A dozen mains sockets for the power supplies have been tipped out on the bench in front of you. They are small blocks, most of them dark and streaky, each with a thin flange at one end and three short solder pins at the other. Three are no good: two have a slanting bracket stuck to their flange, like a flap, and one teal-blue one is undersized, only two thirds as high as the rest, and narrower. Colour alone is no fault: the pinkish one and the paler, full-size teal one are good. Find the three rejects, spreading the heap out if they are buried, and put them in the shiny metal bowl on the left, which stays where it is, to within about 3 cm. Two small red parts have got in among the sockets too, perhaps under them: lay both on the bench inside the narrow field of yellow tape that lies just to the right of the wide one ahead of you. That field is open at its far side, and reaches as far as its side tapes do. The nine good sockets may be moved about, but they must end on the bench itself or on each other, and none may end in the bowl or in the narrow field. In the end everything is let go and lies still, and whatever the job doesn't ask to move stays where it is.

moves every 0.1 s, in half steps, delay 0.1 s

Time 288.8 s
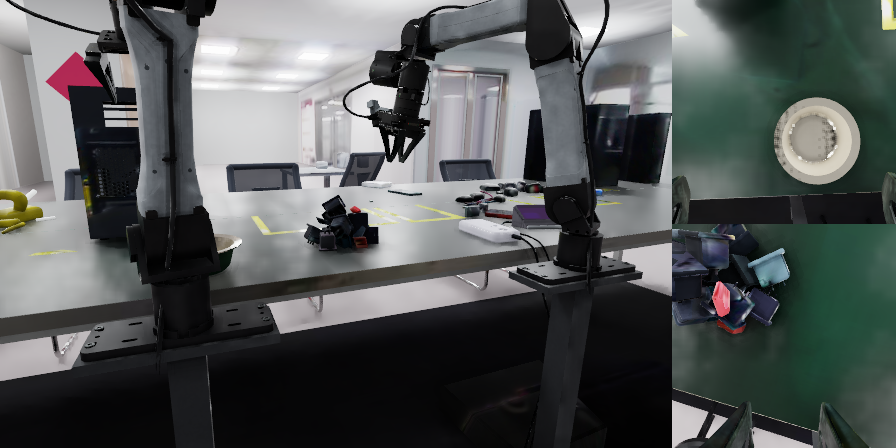C512 R531512470483598511580508560035 L421480421486589543595499533098

R403538491490492505500
R439510497495496507500
R461494501499498508500
R478484501501500509500
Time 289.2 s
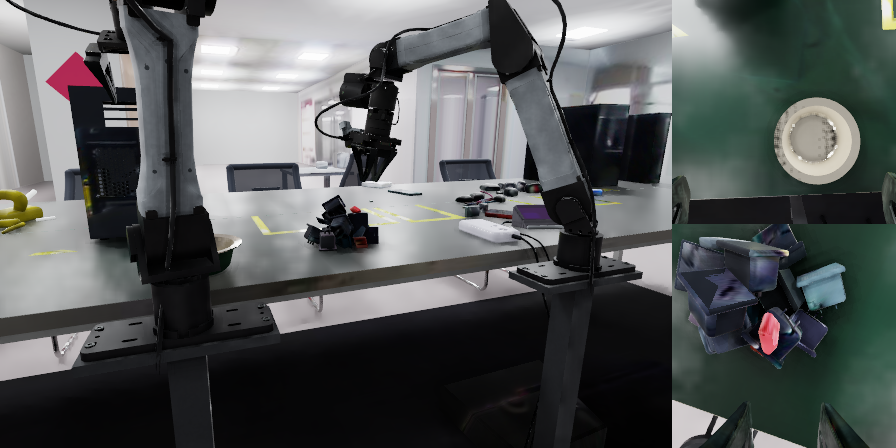C512 R519520468483599504577510562035 L421480421486589543595499533098

R480484503503500510500
R480486501502500507500
R483486500502500507500
R485488499
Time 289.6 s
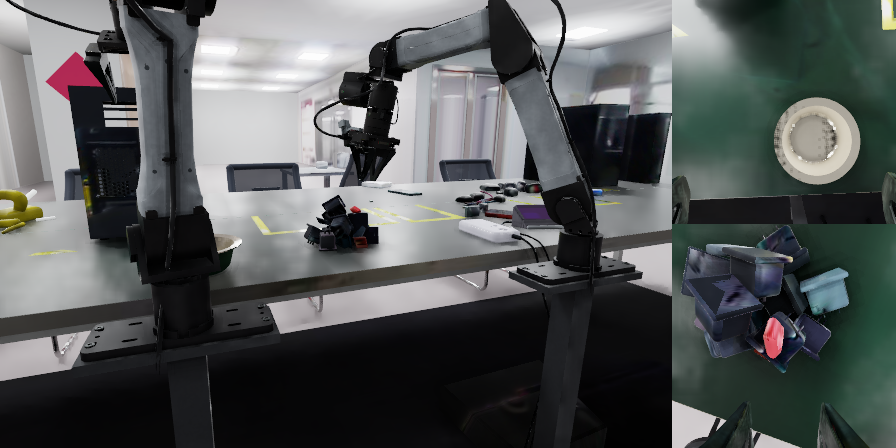C512 R517519469481598505577512562035 L421480421486589543595499533098

R492496499
R494496500
R497498501
hold
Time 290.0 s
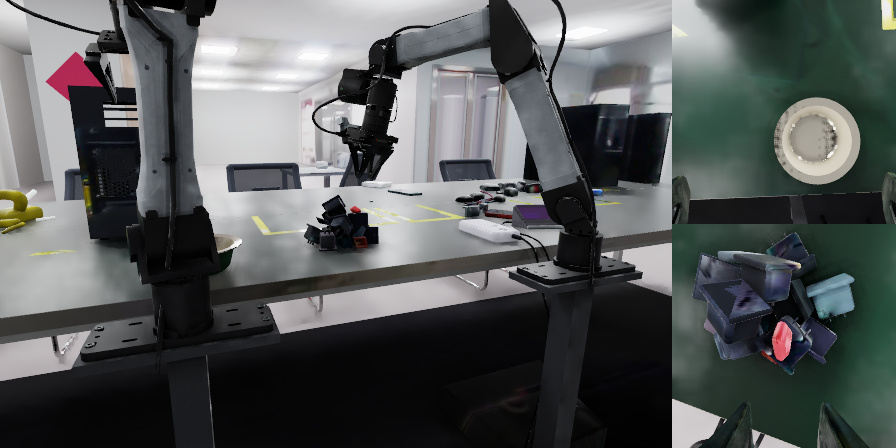C512 R516519469480598505577513562035 L421480421486589543595499533098

hold
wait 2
R494522500500500500492
R487546502500500500492
R491572497
